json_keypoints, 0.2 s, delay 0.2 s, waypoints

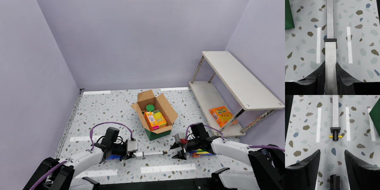R 169 -115 51, -2 91 -42, 100 1 -3, 46. L 172 100 45, 0 -85 -52, -100 -1 0, 19. Camera -89 68 812, 68 -4 -73, -6 -100 0
{"right": {"points": [171.9, -223.7, 101.1, 135.9, -115.2, 51.8, 202.2, -114.3, 50.1]}, "left": {"points": [171.1, 202.0, 107.3, 151.8, 99.4, 44.9, 191.3, 99.6, 44.7]}}

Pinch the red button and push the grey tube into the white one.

{"right": {"points": [172.0, -213.9, 96.3, 138.1, -105.9, 44.6, 203.8, -105.6, 44.0]}, "left": {"points": [170.6, 202.6, 106.9, 161.9, 100.1, 44.3, 181.9, 100.3, 44.3]}}
